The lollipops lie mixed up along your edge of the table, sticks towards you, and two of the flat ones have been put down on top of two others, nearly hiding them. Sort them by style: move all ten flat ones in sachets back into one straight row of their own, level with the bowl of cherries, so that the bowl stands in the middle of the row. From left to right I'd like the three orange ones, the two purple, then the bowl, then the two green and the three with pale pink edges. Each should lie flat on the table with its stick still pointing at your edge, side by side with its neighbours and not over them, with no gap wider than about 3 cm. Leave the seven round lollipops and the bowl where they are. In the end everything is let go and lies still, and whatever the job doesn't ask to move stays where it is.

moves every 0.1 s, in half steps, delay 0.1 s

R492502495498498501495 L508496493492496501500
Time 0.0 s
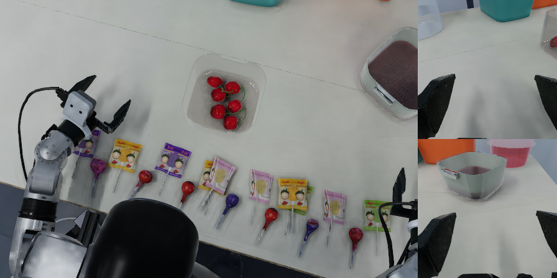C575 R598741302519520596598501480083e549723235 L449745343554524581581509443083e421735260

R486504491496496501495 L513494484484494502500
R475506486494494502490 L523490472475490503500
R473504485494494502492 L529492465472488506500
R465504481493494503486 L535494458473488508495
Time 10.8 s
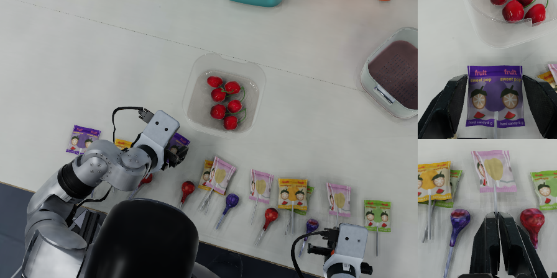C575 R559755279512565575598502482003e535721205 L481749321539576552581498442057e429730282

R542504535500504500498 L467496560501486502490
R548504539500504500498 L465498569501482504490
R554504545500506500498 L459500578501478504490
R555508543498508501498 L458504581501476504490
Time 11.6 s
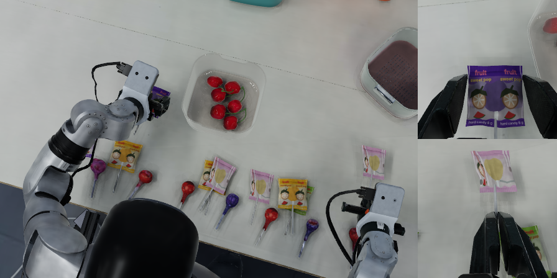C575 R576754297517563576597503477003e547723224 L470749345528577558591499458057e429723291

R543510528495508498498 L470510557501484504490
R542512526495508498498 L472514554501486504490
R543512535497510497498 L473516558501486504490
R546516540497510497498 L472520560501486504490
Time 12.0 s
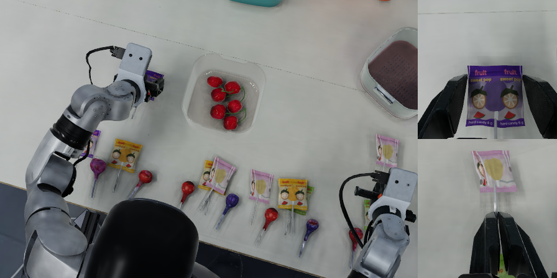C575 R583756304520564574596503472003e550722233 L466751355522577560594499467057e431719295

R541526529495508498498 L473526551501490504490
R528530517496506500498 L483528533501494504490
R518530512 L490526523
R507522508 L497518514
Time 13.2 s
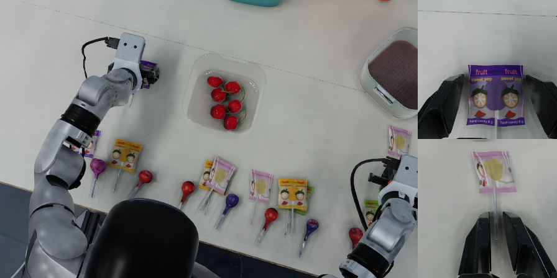C575 R590763310524565572594502467014e550722243 L461760363517578560596500473064e435716298

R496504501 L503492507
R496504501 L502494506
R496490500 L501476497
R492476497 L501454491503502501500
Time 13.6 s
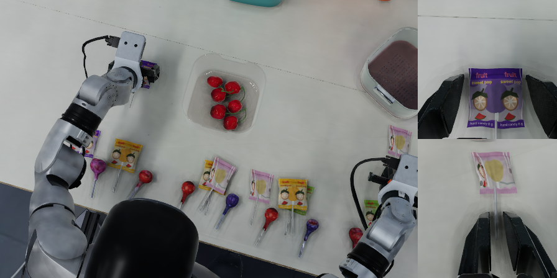C575 R590763310524565572594501467014e550722243 L462759364516578561596501473064e435716298

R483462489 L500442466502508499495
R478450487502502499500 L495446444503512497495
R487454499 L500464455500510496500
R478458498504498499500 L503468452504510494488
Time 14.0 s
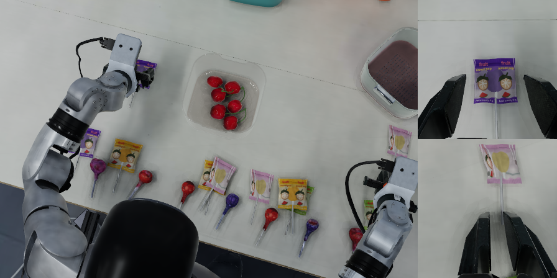C575 R586760307523568569595501467014e550722239 L461751358518577562595502469060e429717295

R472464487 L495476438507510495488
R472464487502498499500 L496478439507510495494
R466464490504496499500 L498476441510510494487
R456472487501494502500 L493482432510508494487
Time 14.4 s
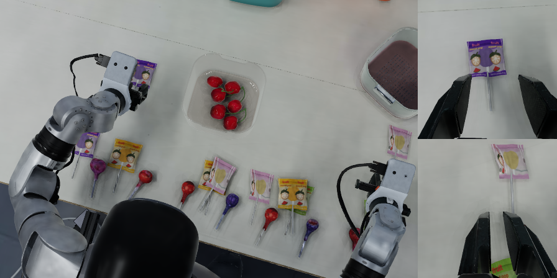C575 R582757304522569568595501468014e550723236 L460748349522575563593502464049e423720290

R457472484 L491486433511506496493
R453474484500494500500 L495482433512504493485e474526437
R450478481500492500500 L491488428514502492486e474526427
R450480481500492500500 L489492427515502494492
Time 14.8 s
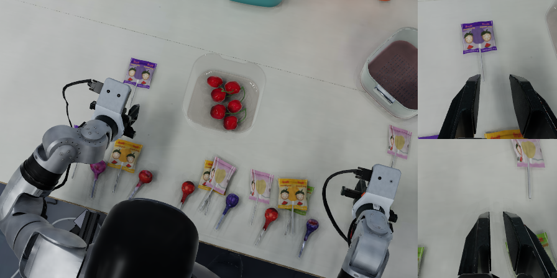C575 R572755300518572567596502472014e548724232 L459747335527570566592501461027e417725278

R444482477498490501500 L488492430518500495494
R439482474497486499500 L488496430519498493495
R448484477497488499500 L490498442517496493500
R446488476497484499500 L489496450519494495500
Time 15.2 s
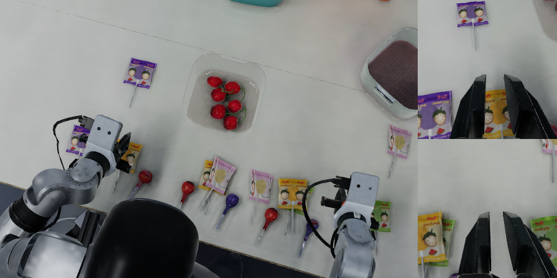C575 R562753295513574566598502478014e546726228 L456748321529564571592501461018e412727262

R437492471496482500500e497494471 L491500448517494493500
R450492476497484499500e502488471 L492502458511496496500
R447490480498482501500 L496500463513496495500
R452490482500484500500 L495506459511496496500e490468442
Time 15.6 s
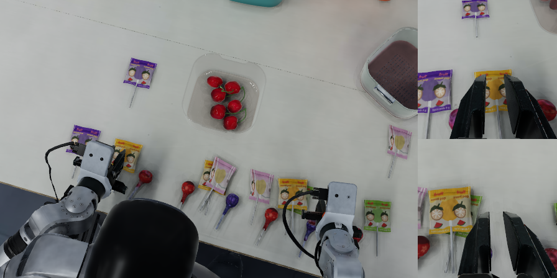C575 R553753290507577564599502487014e545726224 L454748314528557577593501465018e411726248

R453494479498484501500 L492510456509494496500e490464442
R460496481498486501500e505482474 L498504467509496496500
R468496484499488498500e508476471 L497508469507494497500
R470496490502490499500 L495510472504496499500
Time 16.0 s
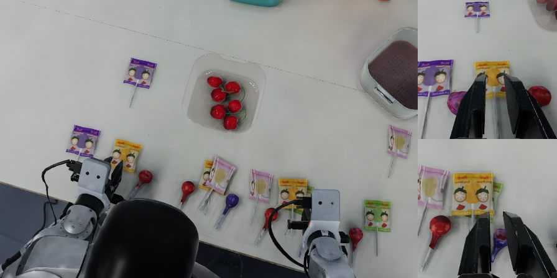C575 R545753286501579562600501497014e544725221 L453748308527550582595501468018e410721239

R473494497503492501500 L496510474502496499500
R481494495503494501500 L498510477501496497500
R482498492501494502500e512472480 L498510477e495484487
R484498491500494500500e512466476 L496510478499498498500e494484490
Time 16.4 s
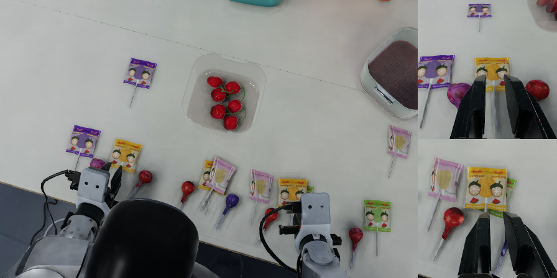C575 R541753284498579562600501501014e545723218 L452749305526546585595501470018e410719235

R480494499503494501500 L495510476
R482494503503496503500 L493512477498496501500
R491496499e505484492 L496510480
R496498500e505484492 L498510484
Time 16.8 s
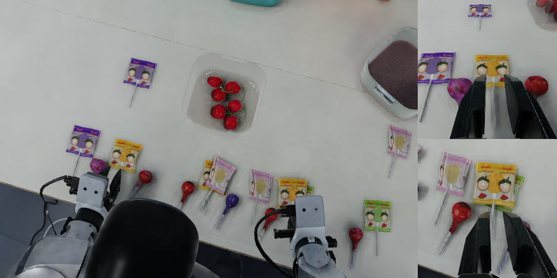C575 R538753283496579561600501505014e546719216 L452749304525544586596501471018e410718234

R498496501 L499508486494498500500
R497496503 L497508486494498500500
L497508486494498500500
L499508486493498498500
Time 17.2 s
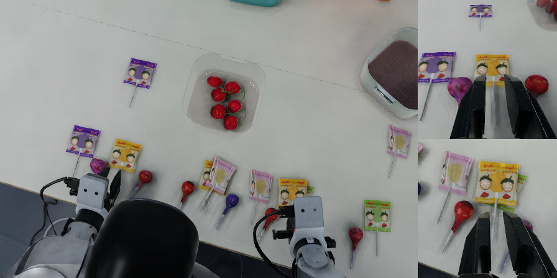C575 R538753282496579561600502505014e547718215 L452750303525544586596502472018e410718233

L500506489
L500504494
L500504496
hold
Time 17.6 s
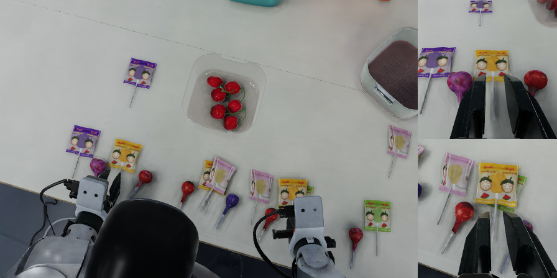C575 R538753283496579562600502505014e547718215 L452750302525546586596501472018e410717233

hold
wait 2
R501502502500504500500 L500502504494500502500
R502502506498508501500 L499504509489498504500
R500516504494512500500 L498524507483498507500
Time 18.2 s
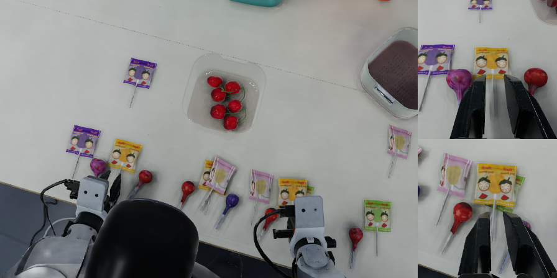C575 R538752283497579562600501504014e547718215 L452751302524547585596501472018e410717233

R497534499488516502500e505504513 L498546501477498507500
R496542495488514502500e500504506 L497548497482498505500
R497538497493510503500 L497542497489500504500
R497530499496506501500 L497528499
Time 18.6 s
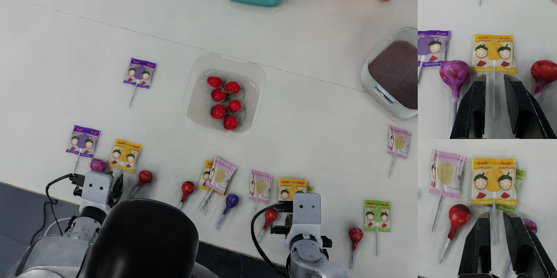C575 R538757283501581558600501496014e547719217 L452757302521557579596501474018e411721236

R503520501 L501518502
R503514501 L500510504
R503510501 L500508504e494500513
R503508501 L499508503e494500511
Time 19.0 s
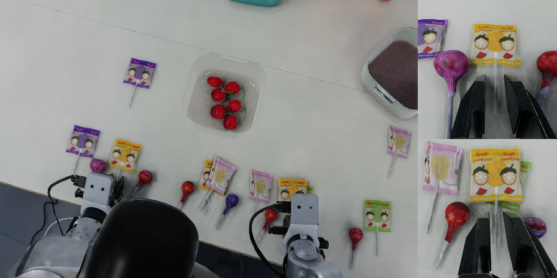C575 R538760283502582557600501494014e546720217 L452760302521558579596500474018e412722236

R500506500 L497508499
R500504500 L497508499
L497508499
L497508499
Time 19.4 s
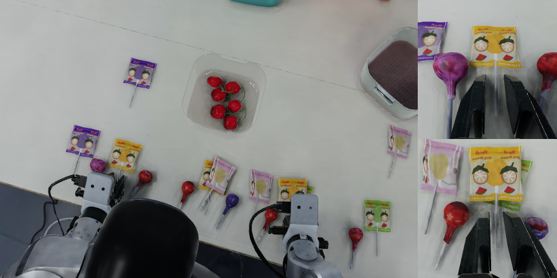C575 R538761283502582557600501494014e546721217 L452760303522557579596501473018e411722237

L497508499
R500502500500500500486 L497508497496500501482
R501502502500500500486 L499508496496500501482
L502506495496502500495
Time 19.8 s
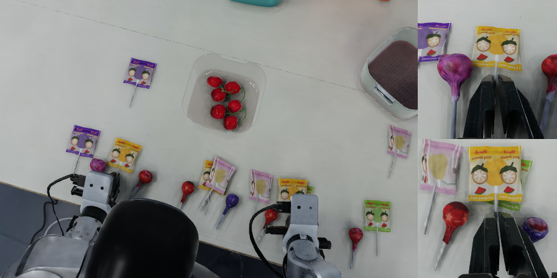C575 R538761283503582557600501494003e546721217 L451760304520557580597501475005e411722237

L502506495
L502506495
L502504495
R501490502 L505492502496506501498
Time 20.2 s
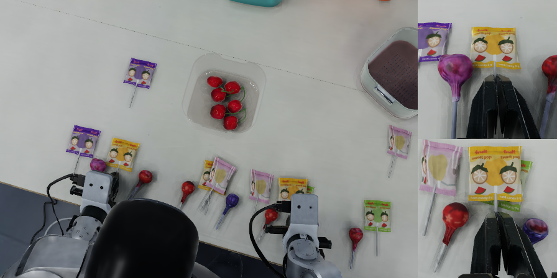C575 R538761284503582557600501494003e546721217 L451760304520557580597501475003e411722238

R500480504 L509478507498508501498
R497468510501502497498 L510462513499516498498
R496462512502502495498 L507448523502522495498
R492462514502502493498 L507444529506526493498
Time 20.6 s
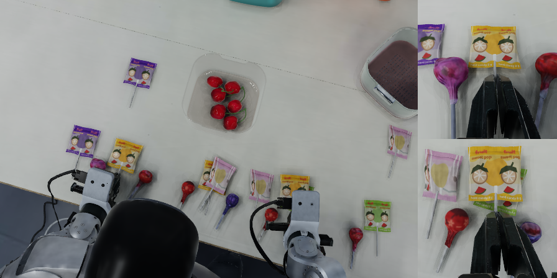C575 R538758285505582558600500492003e547720219 L452758304525561575594501467003e409720240

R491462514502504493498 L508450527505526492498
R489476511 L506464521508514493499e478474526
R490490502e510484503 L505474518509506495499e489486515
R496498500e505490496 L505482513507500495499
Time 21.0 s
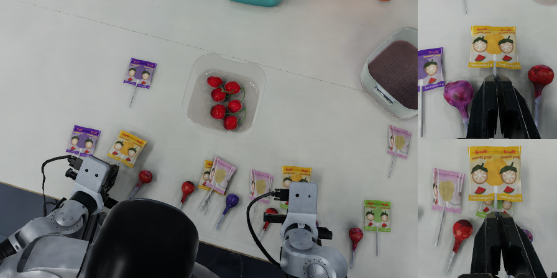C575 R538752288509581558599496490003e550718223 L453753306537560571589499455003e404715245

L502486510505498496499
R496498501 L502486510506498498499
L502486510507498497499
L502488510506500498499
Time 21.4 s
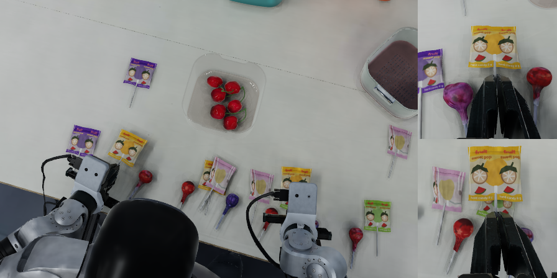C575 R538752287510581558599496490003e551717223 L453752306537560571589498455003e403715245

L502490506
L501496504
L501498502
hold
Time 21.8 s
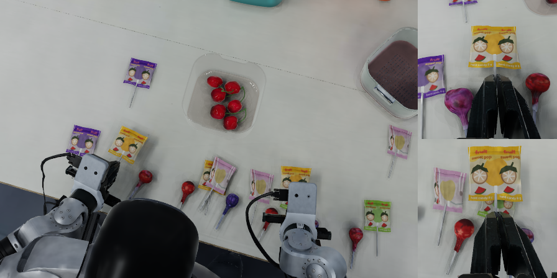C575 R537752288509581558599496490003e551717223 L453751307538558572589498455003e403715246

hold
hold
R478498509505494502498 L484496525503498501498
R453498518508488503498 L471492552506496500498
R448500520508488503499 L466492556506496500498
